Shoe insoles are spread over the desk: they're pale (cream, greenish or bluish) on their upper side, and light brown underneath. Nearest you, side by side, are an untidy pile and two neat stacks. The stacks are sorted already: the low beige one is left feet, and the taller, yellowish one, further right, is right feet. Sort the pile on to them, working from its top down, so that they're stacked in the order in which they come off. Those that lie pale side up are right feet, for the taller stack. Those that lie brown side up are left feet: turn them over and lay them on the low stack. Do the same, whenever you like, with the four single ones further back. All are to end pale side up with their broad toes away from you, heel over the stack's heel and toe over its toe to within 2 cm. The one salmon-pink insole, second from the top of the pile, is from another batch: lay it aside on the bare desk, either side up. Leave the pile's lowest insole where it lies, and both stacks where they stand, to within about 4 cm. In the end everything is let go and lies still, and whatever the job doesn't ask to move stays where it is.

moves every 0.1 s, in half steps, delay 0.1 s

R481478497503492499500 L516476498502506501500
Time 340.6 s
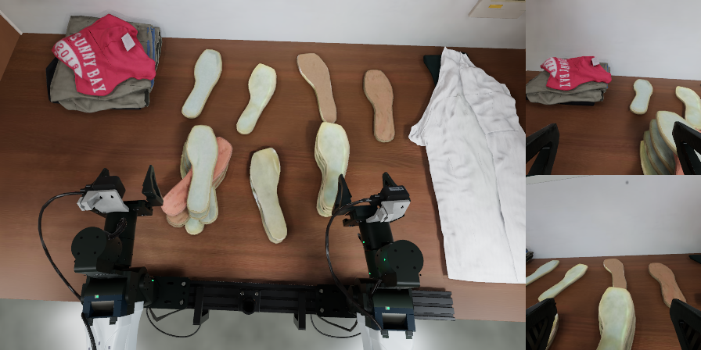C572 R552653301491505599599510509095 L429656307496508600600495505095

R464454493503484499500 L531450496504514500500
R429430488489474495500 L562420492492524502495
R405404484478470493500 L584394488478532500495
R417404492459488486495 L585404486453522506492
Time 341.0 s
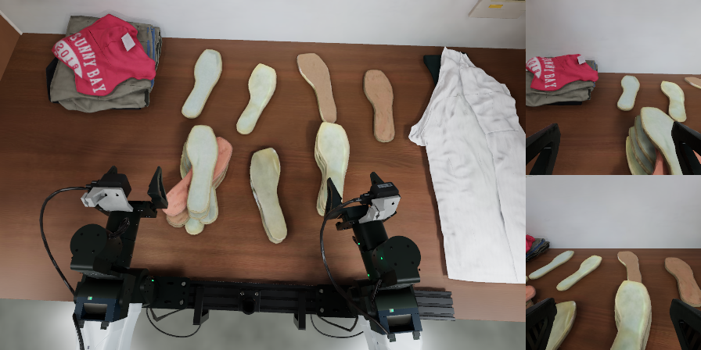C572 R542651299477514596597511522095 L437652305508516598600496493093

R447424501443512478495 L570422488437506509495
R484448506433538475490 L540450486430486512493
R506456509435554479492 L517466485430470512495
R517468496445556489494 L500482474441466507500
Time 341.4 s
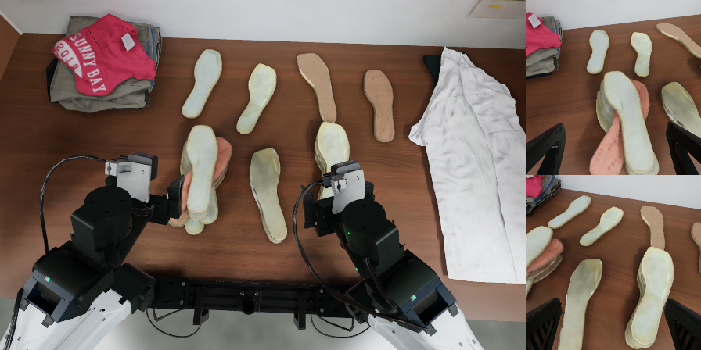C572 R531647294484565574598500521083 L451646298512565575598502482083

R514478485454550497500 L498490470452468500500
R511486479472538503500 L496494473471476493500
R506486483485528509500 L499494483485482490500
R502482494498518511500 L504490493495490490500
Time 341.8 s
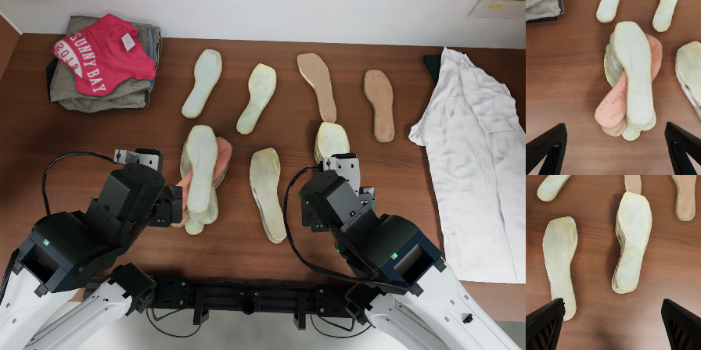C572 R534649289502583555600495503081 L449648292501582558600504494083

R495476504505510510500 L507486500500496493500
R492472509507506507500 L509484504502498494500
R492472509507502507500 L509484504
R492474509508502505500 L508484505
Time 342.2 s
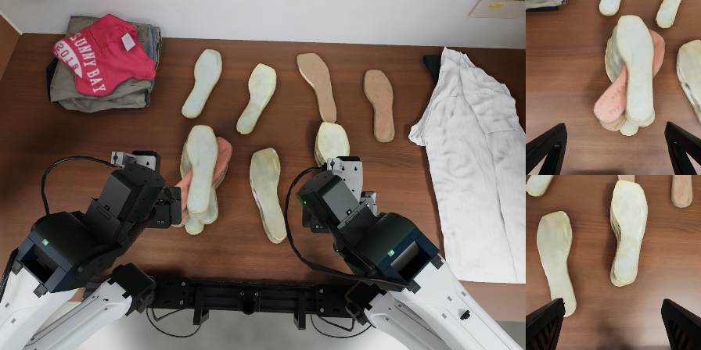C572 R535650288504585553600496498081 L449648291500583556600502497083

R492474509507502504500 L507484504
R493480507505500503500 L505488503
R498488506 L503494502
R501496503
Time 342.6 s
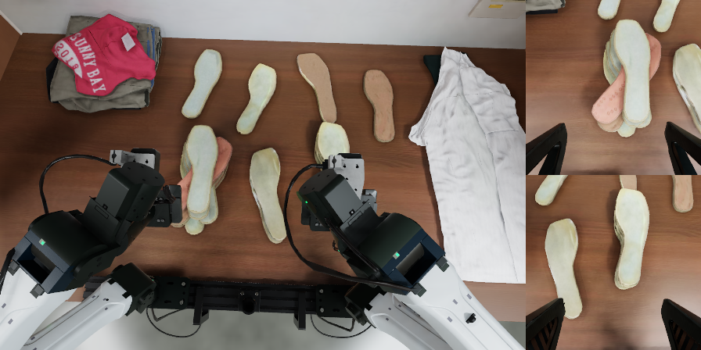C572 R534647289502583555600499497081 L449647292502582557600500497083

hold
hold
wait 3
R524512499498508499500 L492502509499494502500
R548526495497516498500 L481504519496488502500
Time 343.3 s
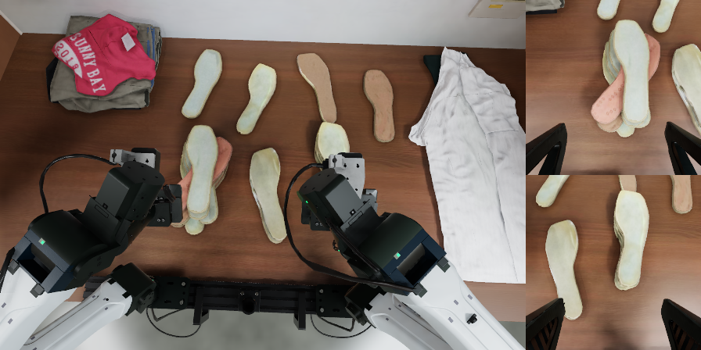C572 R534647289502583556600499497081 L450647292502582557600500497083

R596554495495530497500 L478508552491488503500
R631580492491538496500 L478510581488490504500
R650576497487528499500 L497506619489508502500
R646560502482512502500 L510504640490526501500
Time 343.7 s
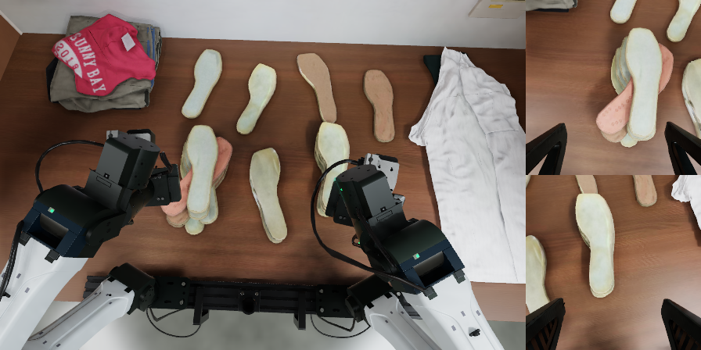C572 R556652291518582555595500468081 L447648305495586551600501507083

R625542505480484506500 L518496657496536500500
R601542506475458510500 L523494660497540498500
R588532519481442514500 L521506656496540500500
R587508535494438513500 L517526651493538500500
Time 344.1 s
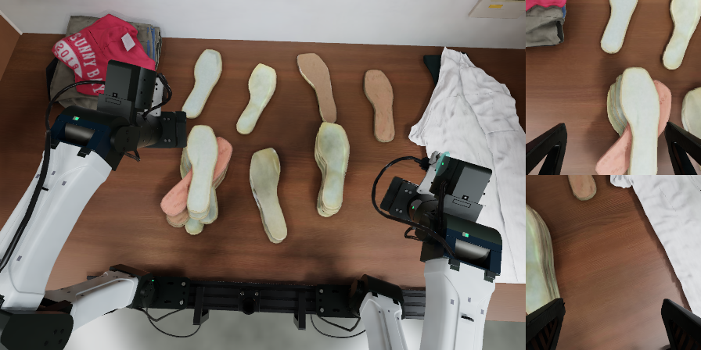C572 R580658290521588542592497461081 L449648330502588548600500496083

R583492544506438509500 L512564644490536501500
R577488543509442504500 L509588641487534501500
R553486536513450499500 L507608647492532502500
R529490526513456499500 L507614662497532501500
